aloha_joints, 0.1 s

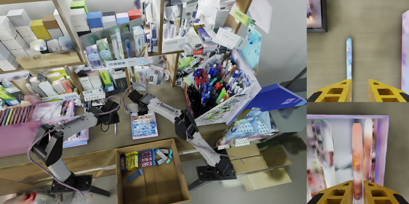R joints 47 149 138 -58 11 -50, 421 6 53, 37 14 -92, 92 6 38, 9. L joints -37 104 70 -34 -10 -41, 346 176 84, 42 -8 -91, 7 -99 12, 17. Camera -144 -43 997, 55 -3 -83, -7 -100 -1
[-0.653, 1.809, 1.227, -0.598, -0.182, -0.709, 0.18, 0.821, 2.602, 2.403, -1.005, 0.187, -0.869, 0.10]

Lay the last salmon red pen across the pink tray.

[-0.653, 1.809, 1.227, -0.598, -0.182, -0.709, 0.19, 0.820, 2.597, 2.398, -1.002, 0.184, -0.870, 0.02]
